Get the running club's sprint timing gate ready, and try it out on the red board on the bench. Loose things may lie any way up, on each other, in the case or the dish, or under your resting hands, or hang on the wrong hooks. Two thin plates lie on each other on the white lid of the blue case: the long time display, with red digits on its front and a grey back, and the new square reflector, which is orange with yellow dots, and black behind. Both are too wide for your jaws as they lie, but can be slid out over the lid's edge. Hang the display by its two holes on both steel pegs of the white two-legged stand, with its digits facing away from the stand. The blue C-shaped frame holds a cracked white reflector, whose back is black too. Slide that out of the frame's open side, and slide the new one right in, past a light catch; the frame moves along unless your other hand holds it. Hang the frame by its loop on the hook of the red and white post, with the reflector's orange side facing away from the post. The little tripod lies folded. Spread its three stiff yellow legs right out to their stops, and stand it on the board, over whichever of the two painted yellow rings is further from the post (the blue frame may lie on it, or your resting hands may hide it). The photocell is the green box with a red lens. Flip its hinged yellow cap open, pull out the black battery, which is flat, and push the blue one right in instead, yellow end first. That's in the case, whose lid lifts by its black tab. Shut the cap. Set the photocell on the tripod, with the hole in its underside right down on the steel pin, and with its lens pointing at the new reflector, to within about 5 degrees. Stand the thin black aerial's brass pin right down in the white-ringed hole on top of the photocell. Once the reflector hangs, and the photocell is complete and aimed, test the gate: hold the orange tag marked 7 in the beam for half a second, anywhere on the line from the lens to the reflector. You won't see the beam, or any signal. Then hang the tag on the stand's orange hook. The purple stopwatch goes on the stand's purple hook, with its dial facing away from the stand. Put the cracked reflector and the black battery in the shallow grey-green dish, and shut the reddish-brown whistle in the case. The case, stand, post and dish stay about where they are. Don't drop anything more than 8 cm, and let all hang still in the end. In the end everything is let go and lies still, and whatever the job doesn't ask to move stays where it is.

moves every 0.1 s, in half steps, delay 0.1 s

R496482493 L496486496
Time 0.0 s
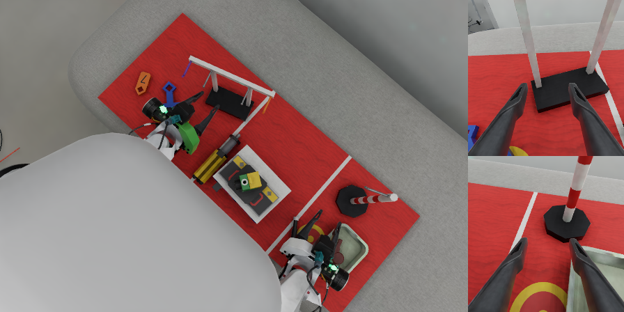C581 R551685248555531577582494443042e497655187 L488681309564526573574506433041e432656250

R489464486 L492472491
R489446458497506506500 L469464491496500501500
R490430433496510510500 L449456491494500503500
R489418418496512510500e474470422 L427446491491500506500e424476488
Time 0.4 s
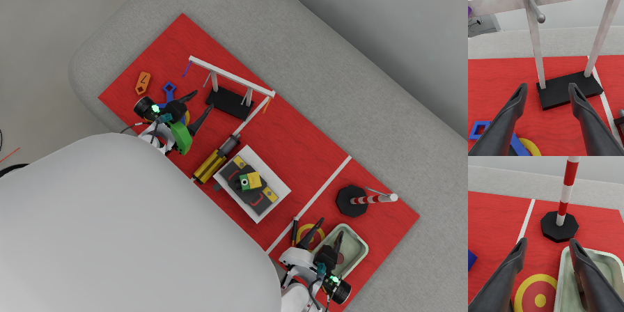C581 R549675242557533575581496441042e493654181 L484675307564527572574505433041e427655247

R489412409494512508500e479462419 L412438491487500507500e414466490
R489420418493510507500 L407436491489500508500
R490428428494510508500 L407436491487500507500
R495450449496508507500 L419444492489502506500
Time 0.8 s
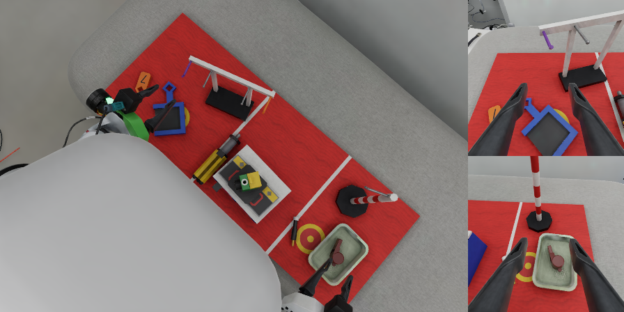C581 R547657224560539569576500434042e488647168 L466661306562536570574502433041e412648244

R497472469497504503500 L431454495493502507500
R497488486 L453470496494500506500
R499498496 L472482497
L487492499
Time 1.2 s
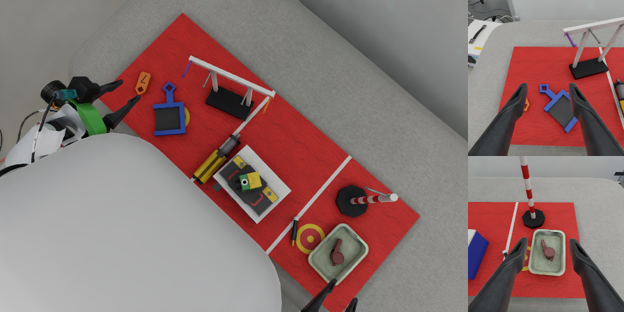C581 R546652219561542567574501432042e486644164 L453653305561542567574500432041e402640241

L496498499
hold
hold
hold
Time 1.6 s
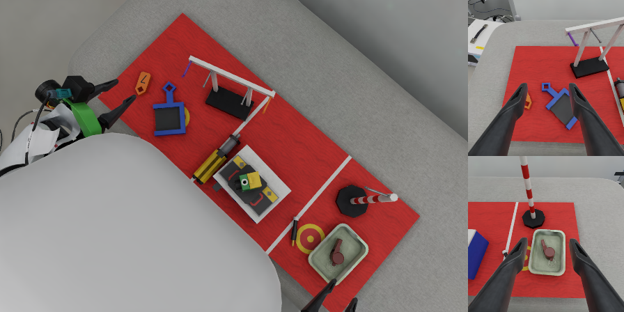C581 R546652219561542567574500432042e486644164 L452652304561542567574500432041e402639241

L506486503506502494500
L513474504513504487500
L525446506528510472500
L532426507540514461500
L537428500545520458500
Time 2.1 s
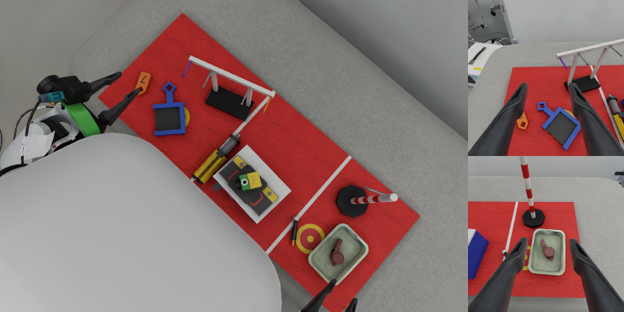C581 R546652219561542567574500432042e486644163 L456643305570522568569500428041e403641241

L541436493547526459500
L541448485547532465500
L541456479551534469500
L543464475551536472500
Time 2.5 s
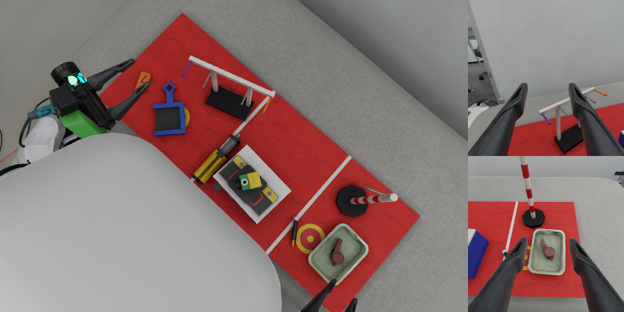C581 R546652219561542567574500432042e486644163 L465631303583477551554511416041e408646246

L543470472551538475500
L541478471554538480500e510504567
L540484469554538483500e505496576
L540494466555540488500
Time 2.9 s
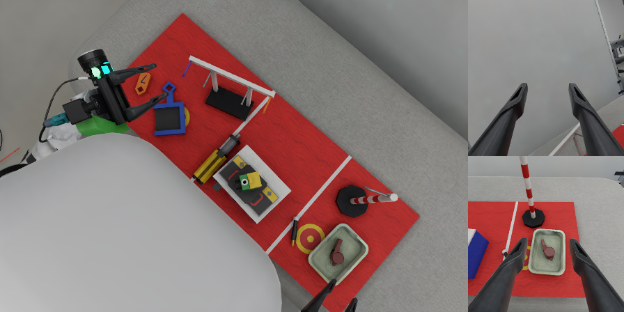C581 R546652219561542567574500432042e486644163 L474625297586450511533538414041e412649257

L537498466557540489500
L537500466557540495500
L537504466558538496500e529478578
L534510466558538499500e531472574
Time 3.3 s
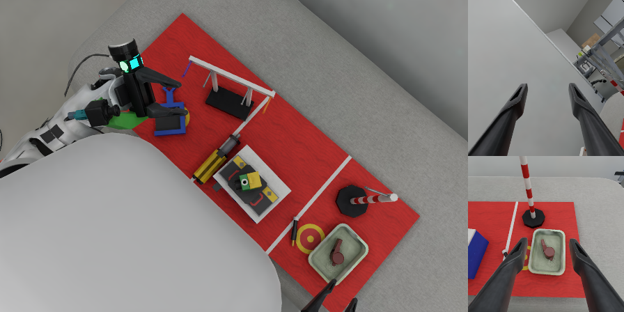C581 R546652219561542567574500432042e486644163 L481625289579450464513571430041e418647272

L534516466559540503500
L534518469558538505500
L533520470558536507500
L531524469559536512500
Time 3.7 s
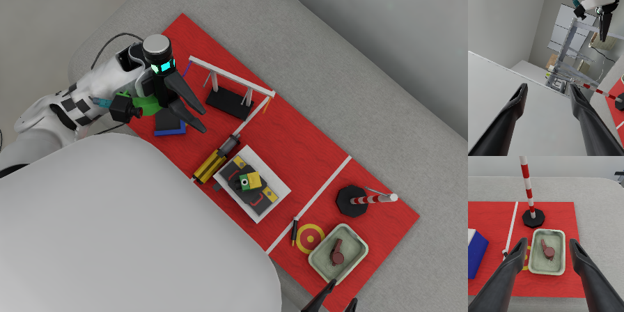C581 R546652219561542567574500432042e486644163 L489629282563477426495594466041e427642285

L533528470559536512500
L530534473558534516500e546454541
L530536473558532519500e548450537
L530540479561528522500
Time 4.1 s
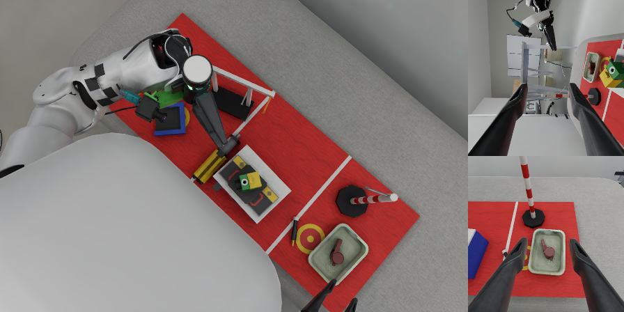C581 R546652219561542567574500432042e486644163 L495637276541520411480597513041e437634293

L530540476558530522500
L528544478559528523500
L527546479561526524500e565452506
L526550480559524526500e569450499
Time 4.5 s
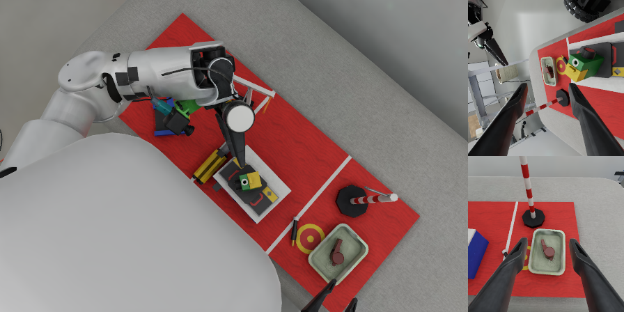C581 R546652219561542567574500432042e486644163 L501647271516563424472577558041e450627296

L527556485562520526500
L527558485562520526500
L527558485561520527500
L523552486555516524500
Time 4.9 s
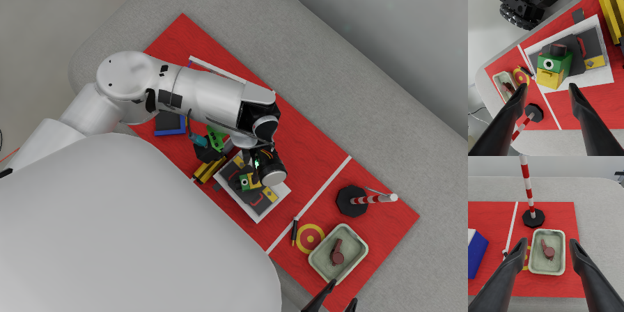C581 R546652219561542567574500432042e486644163 L507659268491591460471536589041e465620291

L521548487551514523500e571476438
L514532492535510516500e553476448
L511516497523508509500
L506508500510504504500
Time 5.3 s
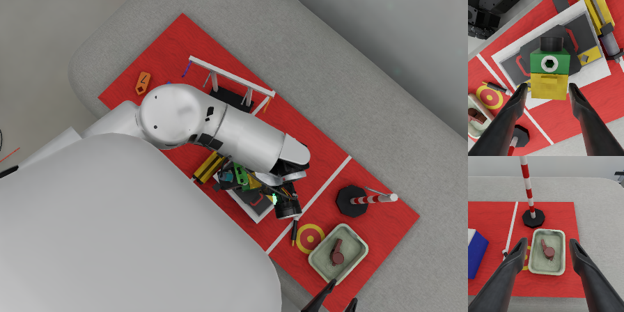C581 R546652219561542567574500432042e486644163 L511667266476597491477503597041e478616281

hold
hold
hold
L496508501
L494514503
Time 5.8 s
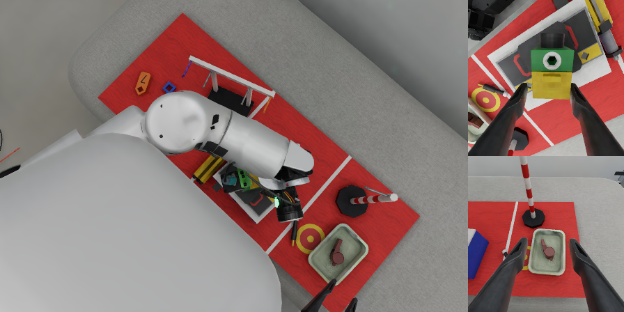C581 R546652219561542567574500432042e486644163 L511668265475597494478500598041e479616279

L493526501
L492536500
L490534499e500506497
L493526499e503500497
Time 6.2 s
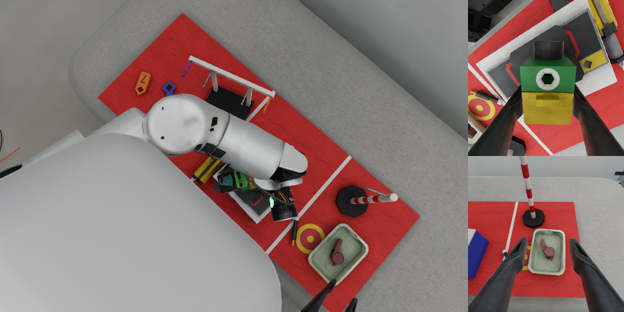C581 R546652219561542567574500432042e486644163 L509674265474596494478500598041e479619279

L499512501503502497460
L500504500500500497460
L500500500500500500474
L500500500500500500474
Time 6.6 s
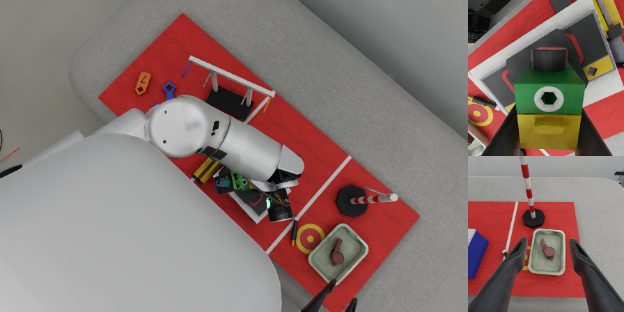C581 R546652219561542567574500432042e486644163 L509676265475597494478500598028e479619279

L500500500500500500474
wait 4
L500484500
L500468500
L500464503496496496490
L497468506492492494490
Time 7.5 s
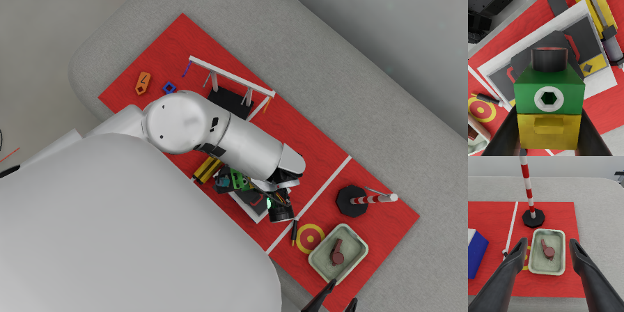C581 R546652219561542567574500432042e486644163 L508672265475597494478501598028e478617281

L491480517479482484490
L486492525466472474490e440496562
L479498532459464473490e422506563
L476498535458462469490
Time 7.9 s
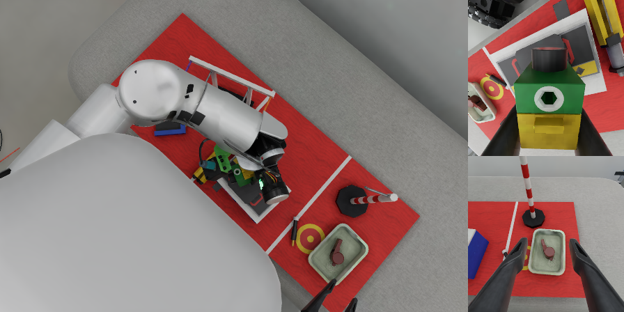C581 R546652219561542567574500432042e486644163 L506669269491596472465523591028e468615290

L476502535456458467490
L476504538459456470490
L474504539462452470490
L474504539463450472490
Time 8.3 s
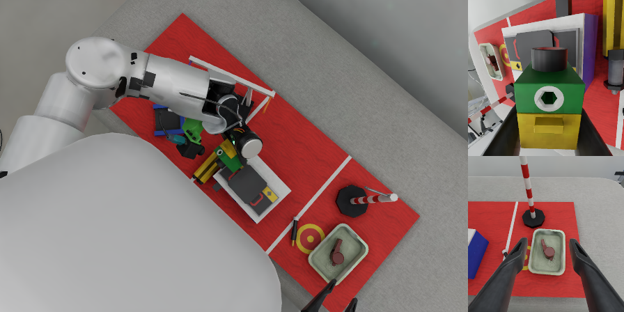C581 R546652219561542567574500432042e486644163 L501669276526580447451559564028e449621298

L474506539466448474490
L474508539468446476490
L473510541469444477490
L471510542470442481490
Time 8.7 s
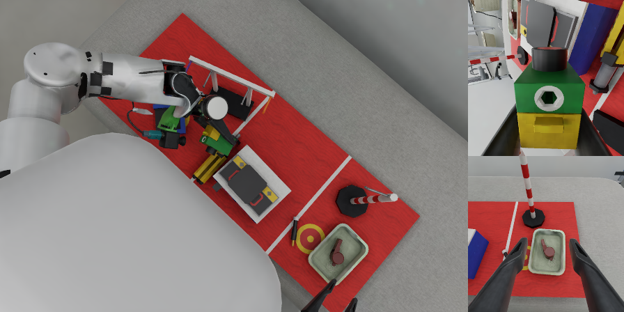C581 R546652219561542567574500432042e486644163 L496670284562557446448581525028e433625298

L470512544472442486490
L471514545472440486490
L471514545473438487490
L470514544473440490490
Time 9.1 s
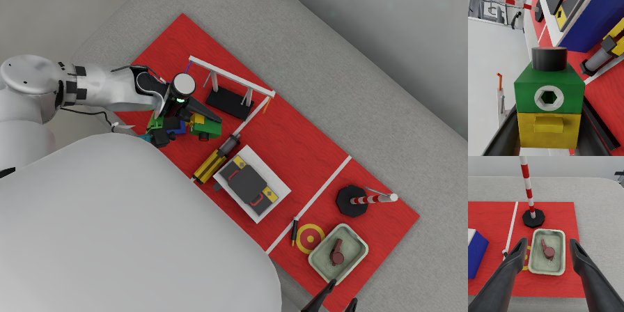C581 R546652219561542567574500432042e486644163 L491672294588537470457589484028e423628294

L470514544473440493490
L469516545473438496490
L469516542473438498490
L469516542472440500490
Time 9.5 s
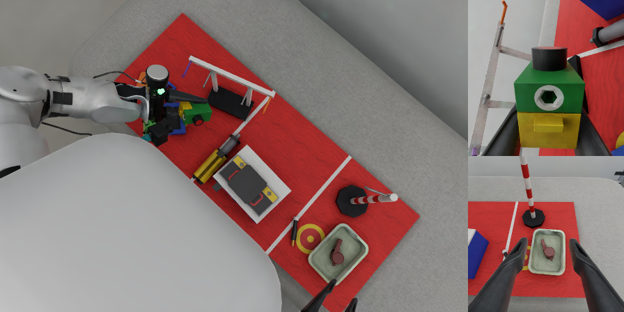C581 R546652219561542567574500432042e486644163 L485674302595530502474585454028e418629292

L469516542470440501490
L467516541470440501490
L469516539470442504490
L469516539469442505490e489510486
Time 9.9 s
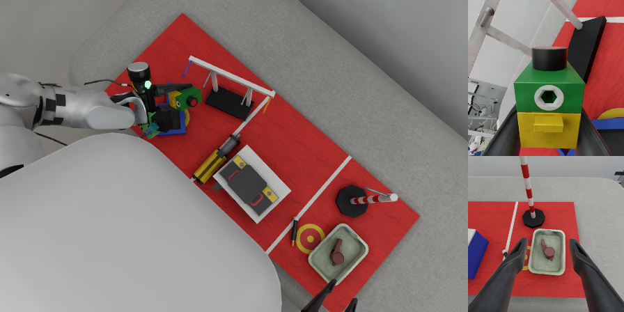C581 R546652219561542567574500432042e486644163 L478678312584536541505569428028e415630289

L469514539467442504490e489512486
L467518535465444504490
L469516537463444505490
L470516535463446505490
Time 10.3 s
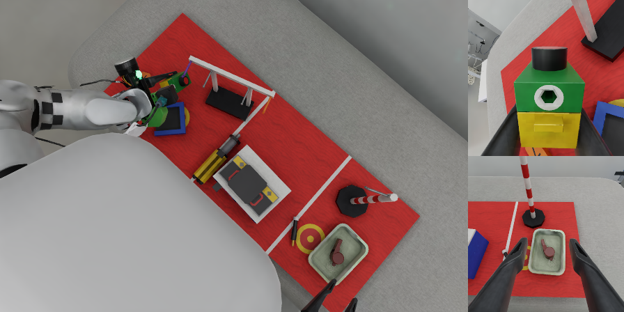C581 R546652219561542567574500432041e486644163 L471682320558553561536551422028e413632287

L472512537462448504490
L470512538462446504490
L472512537460448503490
L472512534458448500490
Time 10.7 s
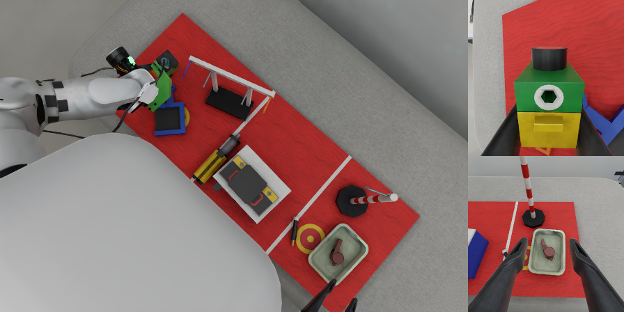C581 R546652219561542567574500432041e486644163 L464685328530574560565530431028e416632288

L472508534456450498490e523514503
L473508532456452496490e528514506
L474510528458454494490
L477506528462458496490
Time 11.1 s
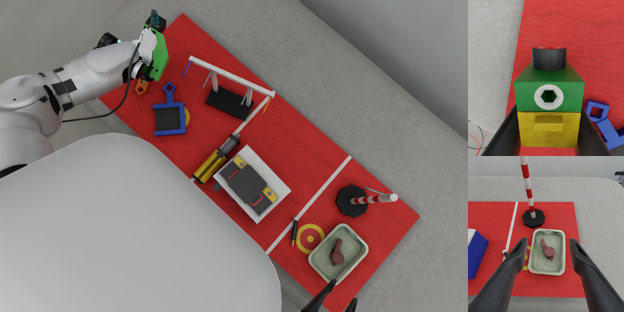C581 R546652219561542567574500432041e486644163 L457688334513589543586512450028e420634289

L486502520473472496490
L494500511484484496490
L499500504493492499490
hold
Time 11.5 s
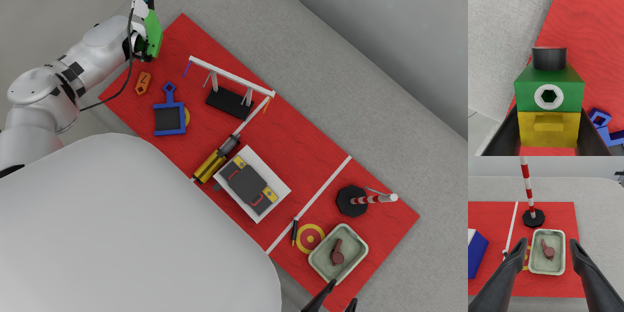C581 R546652219561542567574500432041e486644163 L453689338507597525595501470028e427634292

hold
hold
L501514499500500497490
L500528497501498496490
L500528497
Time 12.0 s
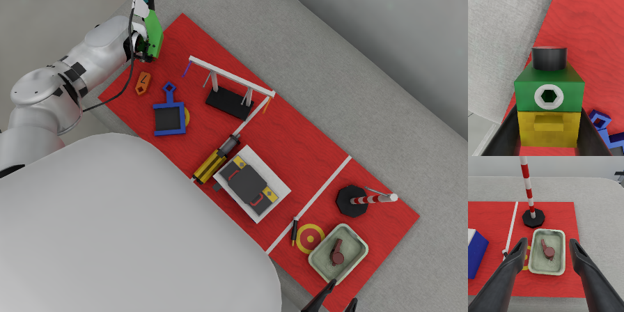C581 R546652219561542567574500432041e486644163 L454691338508596525595500470028e428635292

L500522497
L500512500500500500514
L500504500500502500514
L501500501501502499511
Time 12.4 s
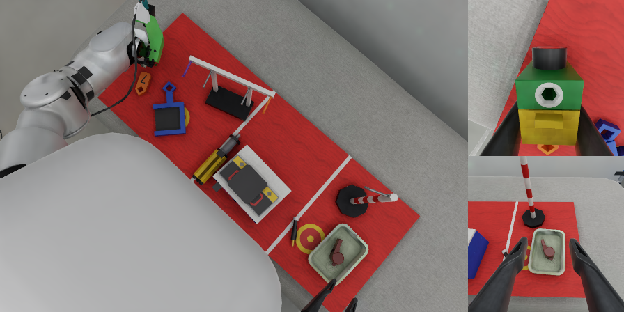C581 R546652219561542567574500432041e486644163 L453694338508597525596499471034e430636291

hold
hold
hold
hold
hold
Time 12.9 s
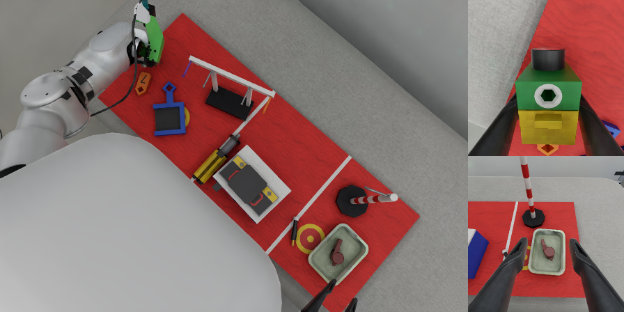C581 R546652219561542567574500432041e486644163 L454694338509596525596499470040e430636291

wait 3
R504510504493498504500 L499482496
R507520507489496508500 L497466491
R514542514477492517500 L490464482500500500500
R520564520464488527500 L489464474504502499500
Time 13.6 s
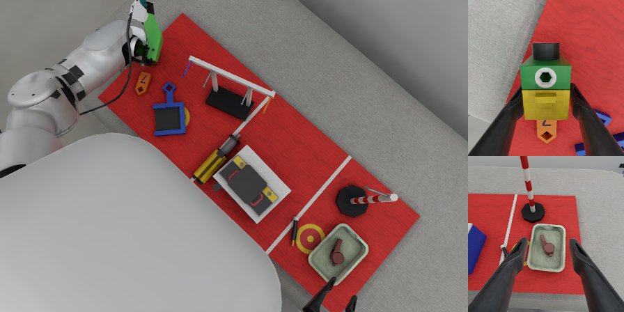C581 R547656220557551565575499434041e490645164 L454690337510596526595498470040e424634291

R521572521457486531500 L476472450516508493500
R520578517455486534500 L466480429524512487500
R518576516455482531500 L451482408531512483500
R517574514456480529500 L445476399537510478500
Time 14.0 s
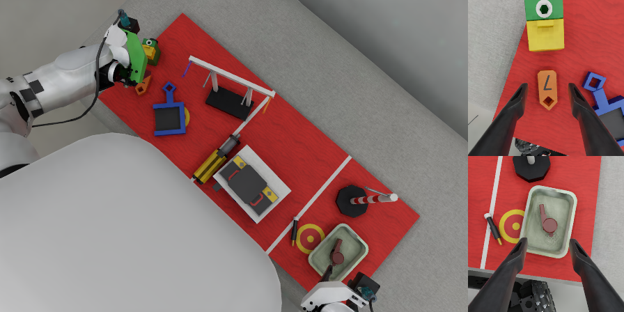C581 R551673223534581547582499443041e506648169 L450683325520590539593495464040e408629284

R515560513463482522500 L444472404544500476500e418468406
R511548511470482518500 L445466411554492475500e433486384
R508532509479486513500e542490520 L459464436558482479500e458510387
R507516507489492506500e534486509 L478472466552476488500
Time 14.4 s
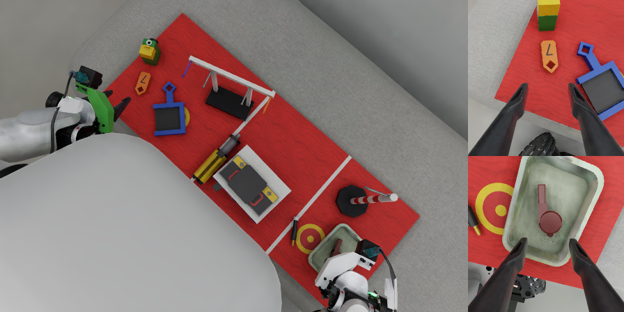C581 R553686225514595527589500455041e518649176 L441677309533565568592492462040e395626267

R506506503496496501500 L504476490554476489500
L517480503552478493500
L518486507535486496500
L513492504520490497500e527538462
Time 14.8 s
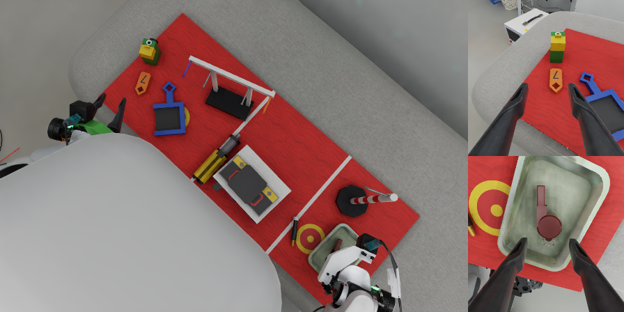C581 R554687225511597524590500457041e521647177 L441672307525534591597499474040e396634255

Re513490493 L506496503510494499500e517522472
Re513490493
hold
hold
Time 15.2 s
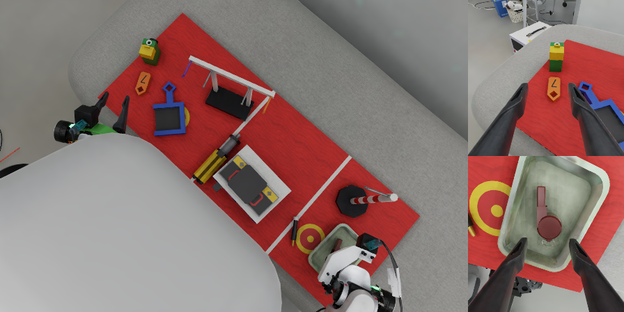C581 R554687225511596524591500458041e523646176 L443670308522525594598500478040e399638250

hold
R501508501
R504518504
R504528507
R503532509
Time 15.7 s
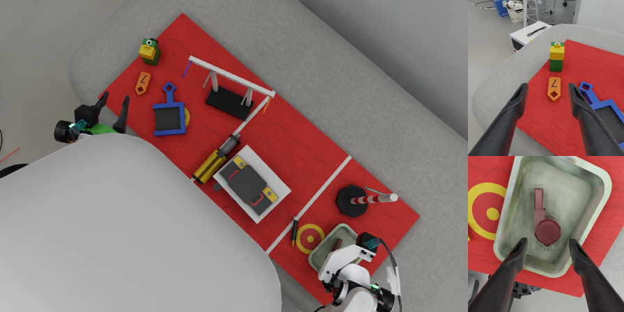C581 R554690226512596524590500457041e523647178 L443671308521525594598500478040e399638250

R500526508
R500520506
R500510503499498499460
R499502501499498499460
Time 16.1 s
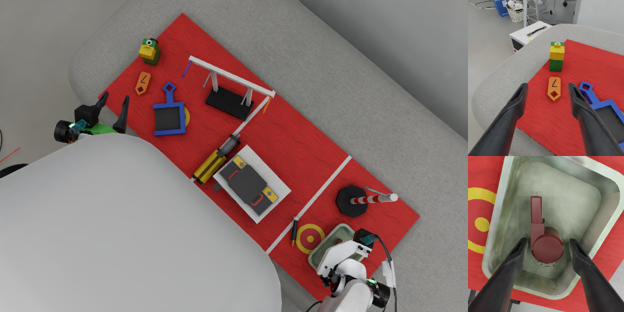C581 R555695227512596524590500457034e523648180 L443671308521525594598500478040e399638250

R499500501500500500474
R499500501500500500477
R499500501500500500477
R500500500500500500477
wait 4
R500486500
R500470500
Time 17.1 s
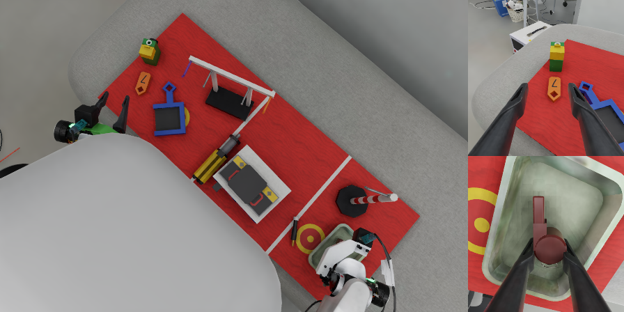C581 R555694227512596524591499458024e523648180 L443671308521525594598500478040e399638250

R494464503500498500490
R489462506500496500490
R472468517503484497490
R455474528504474496490
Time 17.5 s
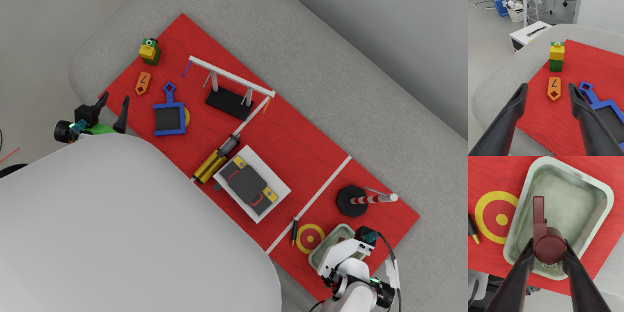C581 R553687229512596525592499461024e524647179 L443671308521525594598500478040e399638250

R449488534500466500490e514492503
R450498538499462501490e521492513
R470508552497462500490
R481518566496464501490
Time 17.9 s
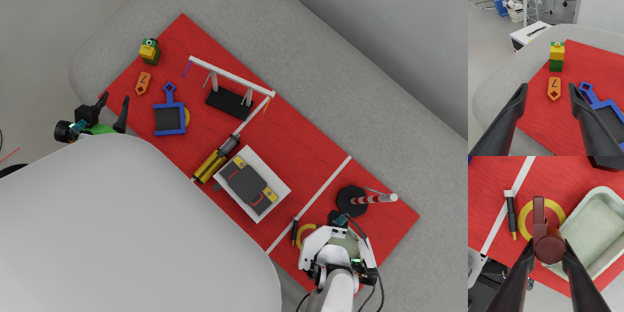C581 R543685237505596527599499486024e526646181 L443671308521525594598500478040e399638250

R495518572499472501490
R504518569500478500490
R505512551500486500490
R503506531501492501490e513488533
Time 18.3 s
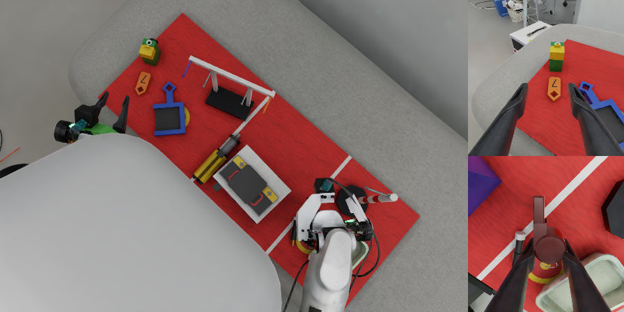C581 R542689249500597526600499504024e528647194 L443671308521525594598500478040e399638250

R500502514e513490513
hold
hold
hold
